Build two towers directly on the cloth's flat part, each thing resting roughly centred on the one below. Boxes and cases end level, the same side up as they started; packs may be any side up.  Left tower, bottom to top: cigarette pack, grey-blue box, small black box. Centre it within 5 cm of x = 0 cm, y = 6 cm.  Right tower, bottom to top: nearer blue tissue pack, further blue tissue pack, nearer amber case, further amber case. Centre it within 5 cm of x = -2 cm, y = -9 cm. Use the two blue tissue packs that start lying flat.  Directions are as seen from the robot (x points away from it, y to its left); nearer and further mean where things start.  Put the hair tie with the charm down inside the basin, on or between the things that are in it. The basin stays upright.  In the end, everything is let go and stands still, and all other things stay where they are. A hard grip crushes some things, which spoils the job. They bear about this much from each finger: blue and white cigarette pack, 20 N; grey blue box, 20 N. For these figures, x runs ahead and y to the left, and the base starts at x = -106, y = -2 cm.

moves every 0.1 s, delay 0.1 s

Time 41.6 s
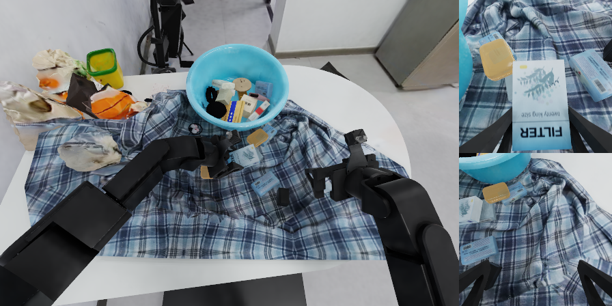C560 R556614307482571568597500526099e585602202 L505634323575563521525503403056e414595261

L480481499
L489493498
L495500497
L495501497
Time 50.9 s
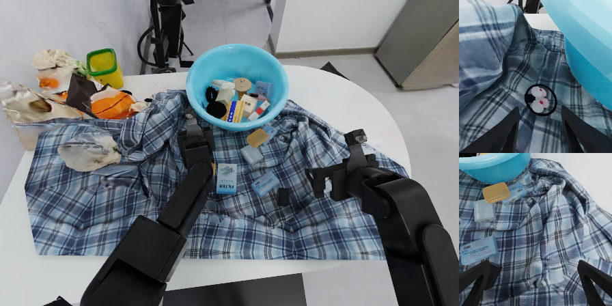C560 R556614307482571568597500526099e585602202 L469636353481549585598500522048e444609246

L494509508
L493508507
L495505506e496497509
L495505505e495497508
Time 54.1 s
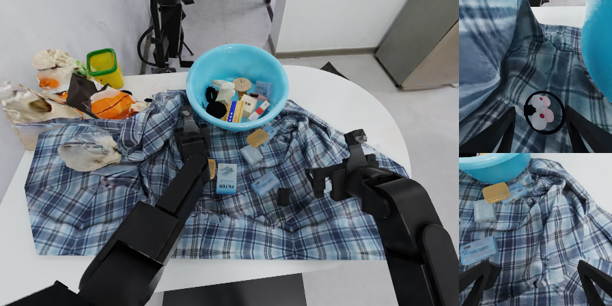C560 R556614307482571568597500526099e585602202 L465642358480551583597501523056e442607252

L504494500
L503496500
L503498500
L503499500
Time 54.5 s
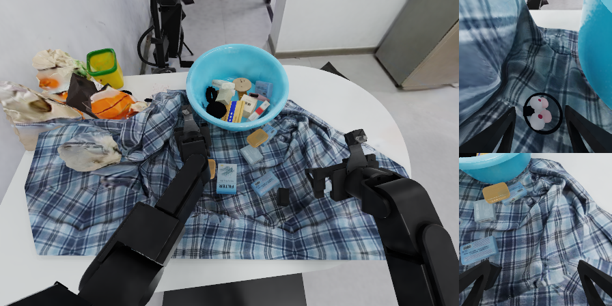C560 R556614307482571568597500526099e585602202 L466640358480551584597500523056e442607251

L502499500
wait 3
L501500502
L500501504
L500502506
L500503507
L499503508
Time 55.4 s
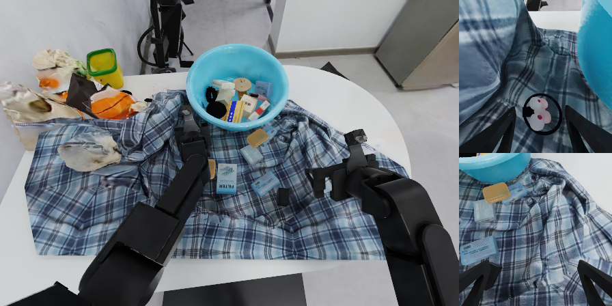C560 R556614307482571568597500526099e585602202 L466641358480550584597501522056e442607252

L500501509
L500501506
L501501504
L501502503
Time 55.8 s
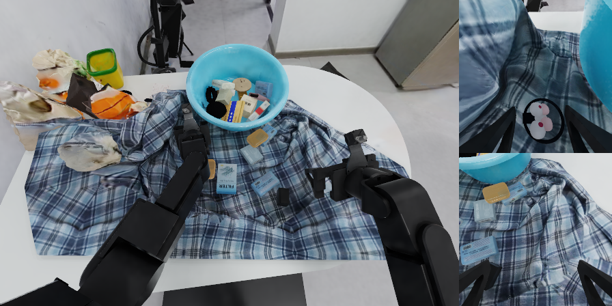C560 R556614307482571568597500526099e585602202 L465641360480550584597501522056e442607253

L501502503
L501502503
L502500502
L501499502
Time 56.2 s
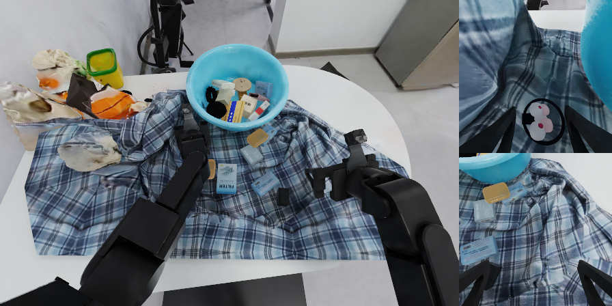C560 R556614307482571568597500526099e585602202 L465641360480550584597501523056e442606253

hold
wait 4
L500499500501500501495
L500499500501500501495
L501500499500500500495
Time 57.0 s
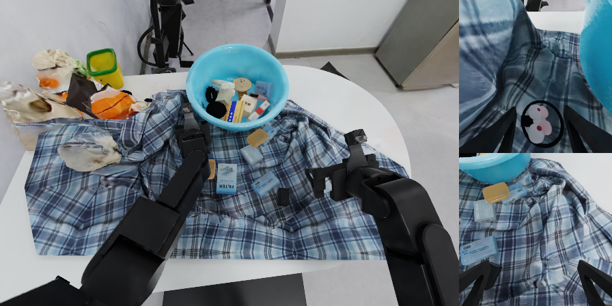C560 R556614307482571568597500526099e585602202 L465641361480550584597501523053e442606254

L501499499500500500495
L500499500500500500495
L500499500500500500495
L500499500500500500495
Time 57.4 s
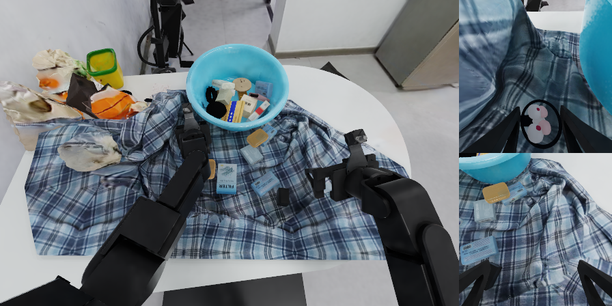C560 R556614307482571568597500526099e585602202 L466641361480550584597501523045e442606254

L500499500500500500495
L500499500500500500495
L500499500500500500495
hold
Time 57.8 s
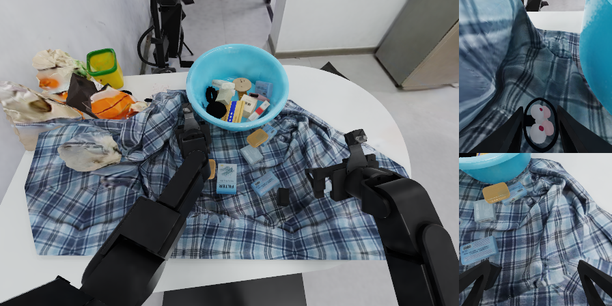C560 R556614307482571568597500526099e585602202 L466641361480550584597501523037e442606254

hold
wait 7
L500500500500500500495
L500500500500500500495
L500499500500500500495
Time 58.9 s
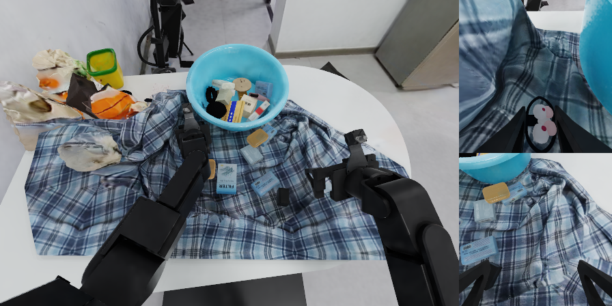C560 R556614307482571568597500526099e585602202 L466641361480550584597501523031e442606254

L500499500500500500495
L500499500500500500495
L500500500500500500495
L500500500500500500495
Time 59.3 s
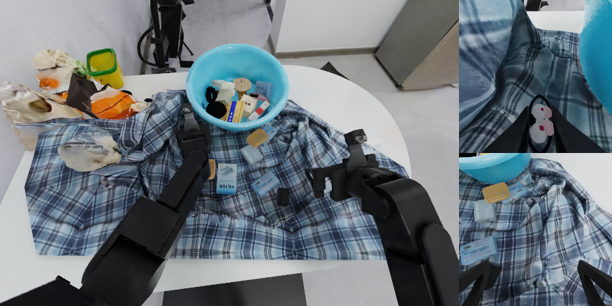C560 R556614307482571568597500526099e585602202 L466641361480550584597501523024e442606254

L500499500500500500495
hold
hold
hold
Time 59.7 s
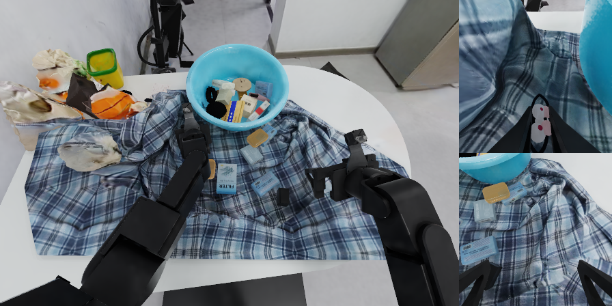C560 R556614307482571568597500526099e585602202 L466641361480550584597501523019e442606254

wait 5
L500500499500500500495
L500500499500500500495
L500500499500500500495
L500500500500500500495
L500500500500500500495
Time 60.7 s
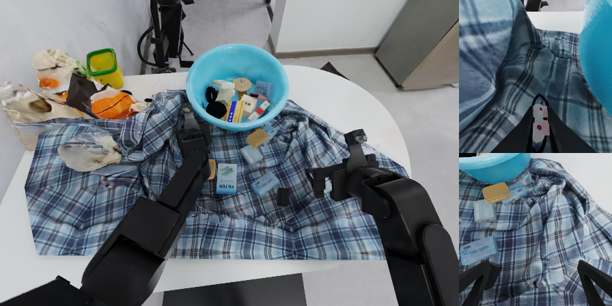C560 R556614307482571568597500526099e585602202 L466641361480550584597500523016e442606254

L500500500500500500495
L500499500500500500508
hold
hold
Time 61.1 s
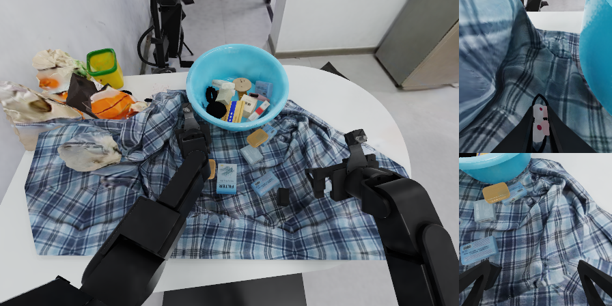C560 R556614307482571568597500526099e585602202 L466641361480550584597500523016e442606254

hold
L501495496
L502489492
L504483484
L505482478502501501500
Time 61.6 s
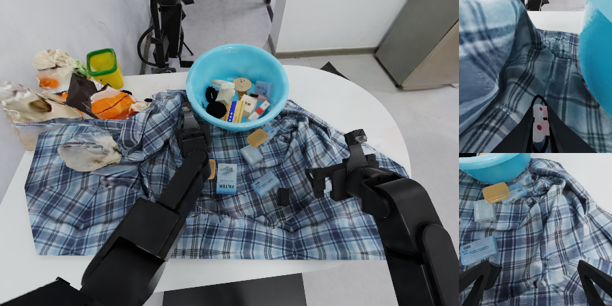C560 R556614307482571568597500526099e585602202 L466639359480551583597500524016e442607252

L507482476
L504482476
L499486486
L498492495
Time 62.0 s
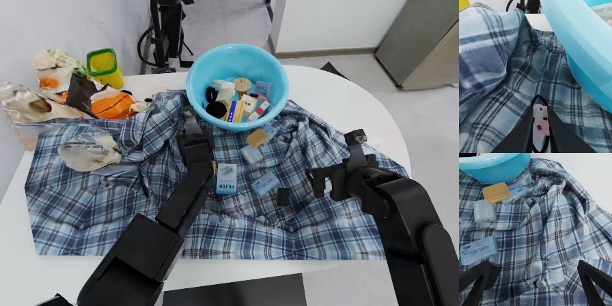C560 R556614307482571568597500526099e585602202 L469634350480551584597500523016e442608246

L496497500
L496497500
L496498500
L496497500
L496498500
L498498500
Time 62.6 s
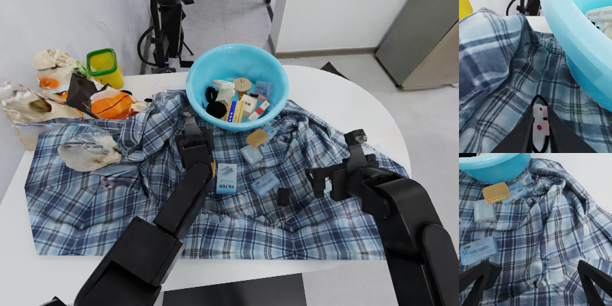C560 R556614307482571568597500526099e585602202 L469633350480550584597500523016e441609245

hold
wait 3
L500486492499503500500
L500473483497506500500
L499454481497509500500
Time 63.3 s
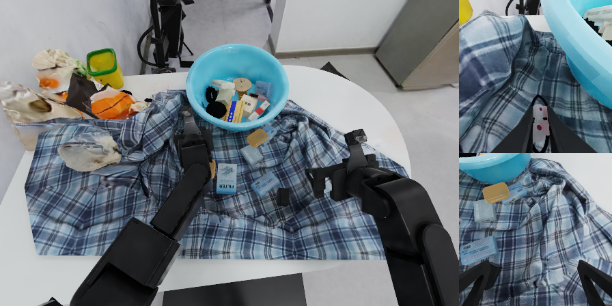C560 R556614307482571568597500526099e585602202 L468631348482552583598502521016e438608245

L501443483496512500500
L504433493497515500500
L505430501497516501500
L511435518497517500500
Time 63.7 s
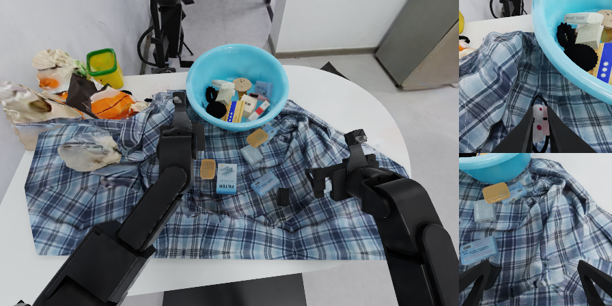C560 R556614307482571568597500526099e585602202 L468614340495563578600505503016e426605246

L519447526495517499500
L521469531495513501500
L522484533497511501500
L523500532494509501500
